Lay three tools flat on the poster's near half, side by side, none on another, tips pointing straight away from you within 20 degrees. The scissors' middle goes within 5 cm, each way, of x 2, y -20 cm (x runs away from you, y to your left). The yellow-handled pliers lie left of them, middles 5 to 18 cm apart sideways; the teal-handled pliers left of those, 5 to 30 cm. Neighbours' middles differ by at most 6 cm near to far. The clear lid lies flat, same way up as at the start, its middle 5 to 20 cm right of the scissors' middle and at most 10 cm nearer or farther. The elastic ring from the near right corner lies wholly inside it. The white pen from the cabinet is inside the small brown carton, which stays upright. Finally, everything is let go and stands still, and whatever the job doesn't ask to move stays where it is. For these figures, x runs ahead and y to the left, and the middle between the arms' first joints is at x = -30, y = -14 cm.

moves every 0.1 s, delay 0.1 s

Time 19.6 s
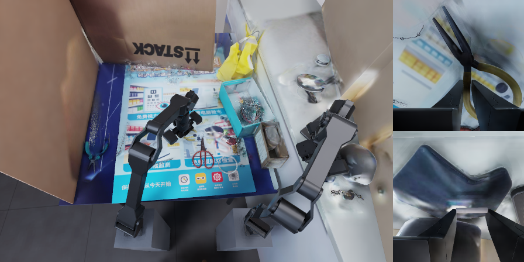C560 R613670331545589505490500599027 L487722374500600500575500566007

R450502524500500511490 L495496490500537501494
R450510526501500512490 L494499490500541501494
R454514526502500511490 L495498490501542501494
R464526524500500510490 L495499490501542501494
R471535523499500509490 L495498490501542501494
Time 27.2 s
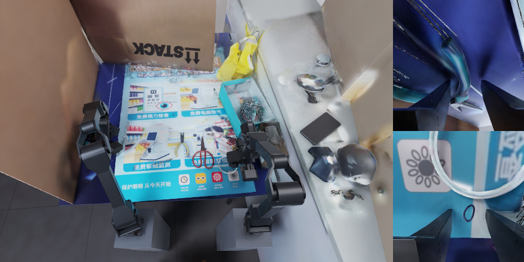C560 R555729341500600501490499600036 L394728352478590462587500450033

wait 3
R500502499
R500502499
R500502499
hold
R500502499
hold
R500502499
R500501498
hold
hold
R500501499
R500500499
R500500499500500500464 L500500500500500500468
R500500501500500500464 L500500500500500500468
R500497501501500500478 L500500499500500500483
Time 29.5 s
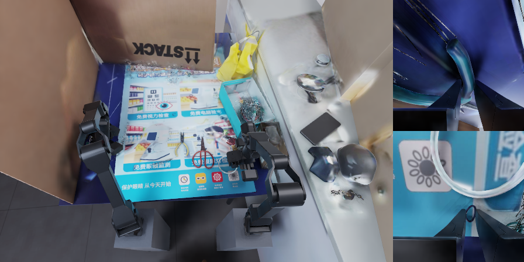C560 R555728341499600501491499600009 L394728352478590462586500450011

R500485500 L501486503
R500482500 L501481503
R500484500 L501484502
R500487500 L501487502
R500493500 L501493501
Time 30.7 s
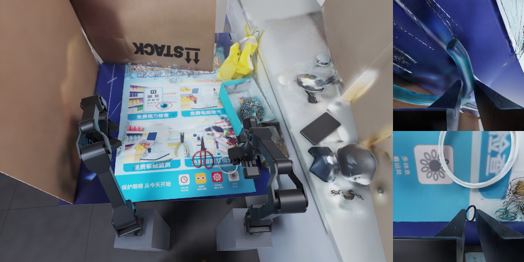C560 R555720341499600501491499600008 L395720353478590462587500450011

R493499500 L520499500500483499490
R490499501 L525498501500475499490
R486499501 L525497502503466499490
R485498501 L525498503505460500490
R484498501 L520499502505456499490
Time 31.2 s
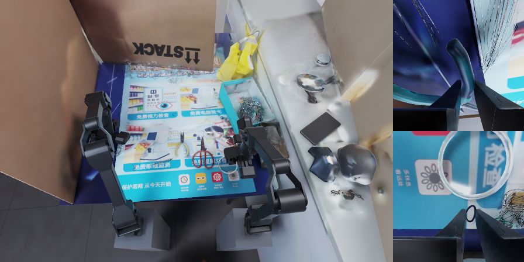C560 R550719341499600501490499600008 L406719354494591458599501488011

R484498500 L516499502505454498490
R484498500 L514500503502454497490
R484498500 L513500503499454496490
R486499501 L513500503497454496490
R487500501 L514500502496454496490
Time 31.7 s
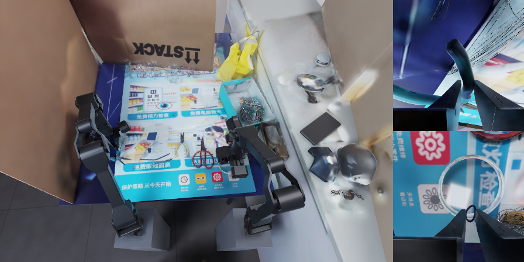C560 R542718341499600501490499600008 L413719355526591469578499562011

R491503501 L513499502498454497490
R493505500 L513500503500454498490
R497506501 L512500503501454499490
R500508500 L512500504501454499490
R501508500 L512500504500454500490
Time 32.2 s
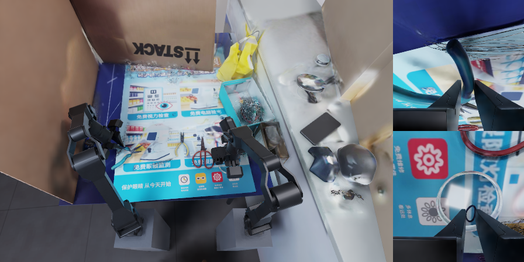C560 R538720341499600501491499600008 L420719356543590496509500600011

R500508500 L512500504500454502490
R500507501 L512499504501454501490
R500507500 L511499503502454498490
R500505500 L510502503502458497490
R500504500 L510504502502461497490
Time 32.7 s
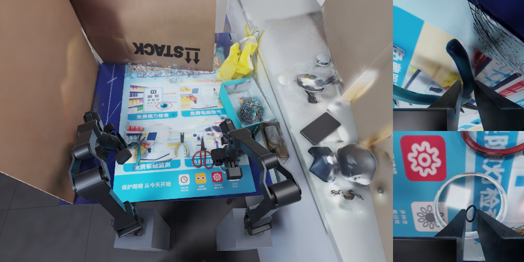C560 R539724341499600501491499600008 L426719358531591527435500576011

R501504500 L507509502501472498490
R501504500 L504514502501480499490
R500503500 L502515501501491500490
R500503500 L501515500500496500490
R500503500 L500509501
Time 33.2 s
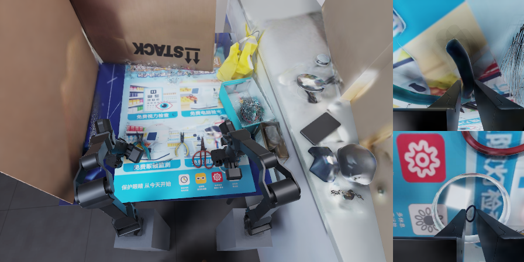C560 R539726341499600501491499600008 L428725359519590538411500546011

L500506500
R500501500499500500521 L500502500500500500515
R500500500499500500521 L500500500500500500515
R500500500500500500518 L499500500500500500514
hold
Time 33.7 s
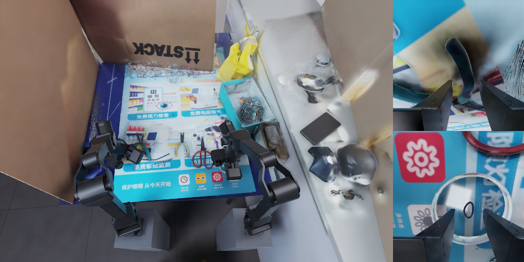C560 R539726341499600500491500600030 L428727359519590538411500546026

hold
hold
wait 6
R500496500 L500498500
R500492499 L499496499
R503483500 L499492498
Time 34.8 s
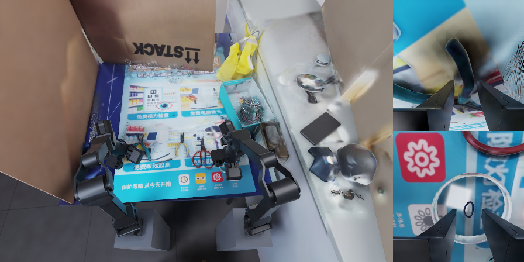C560 R539725341499600501491499600027 L428727359520591538411500546025

R505476501500500501500 L498488498
R514467504499500503507 L498483497
R522461505499499505507 L498482496
R531457506499499507510 L497478495500500500505
R535456507499500509507 L496476494500500500505
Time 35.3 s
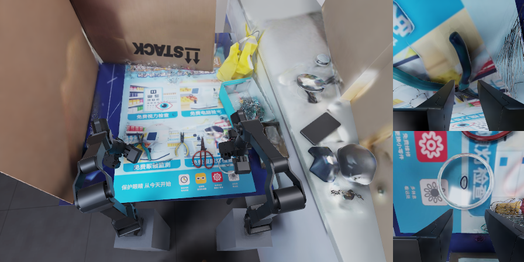C560 R546710343495600500491500600035 L427720357520591538411500546026

R538456508500500509511 L496473493501500500510
R539456508499500509507 L496472492501500500507
R538456509504500508511 L495471492500500500511
R538456509508500507507 L495471491500500501506
R534461508513500503509 L497474492500500501509
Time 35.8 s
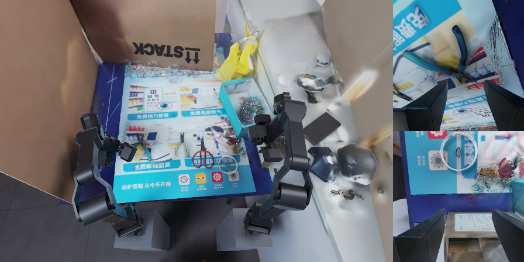C560 R565688347480598502492496600052 L425706353520590538411501545043

R531465507515501500505 L497477493
R521476506512501498506 L498483496500500500505
R514484504508501498500 L498489497
R505494502503500500500 L499496499
R502498501 L500498500
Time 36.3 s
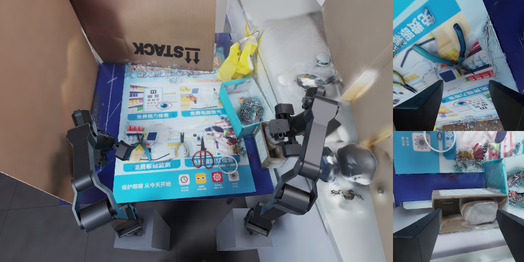C560 R577675350480596521493478597059 L424698351519591538411500545050

hold
hold
hold
hold
hold
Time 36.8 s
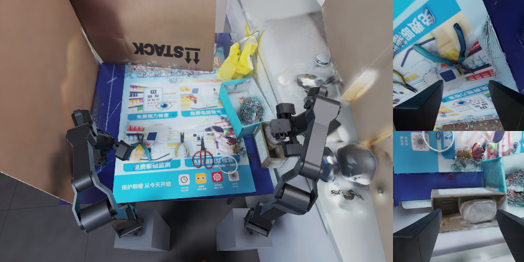C560 R577675350480596521493477597059 L424698351519591538411500545050

hold
hold
hold
hold
hold
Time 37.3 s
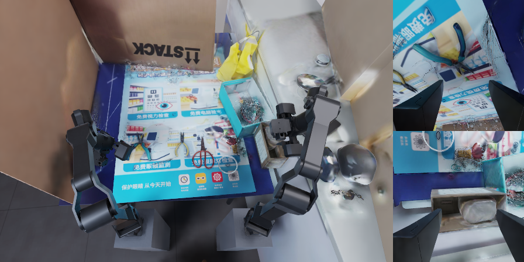C560 R577675350480596521493477597059 L424698351519591538411500545050

hold
hold
hold
hold
hold
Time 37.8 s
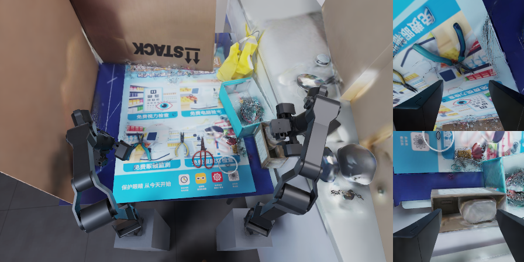C560 R577675350480596521493477597059 L424698351519591538411500545050

done
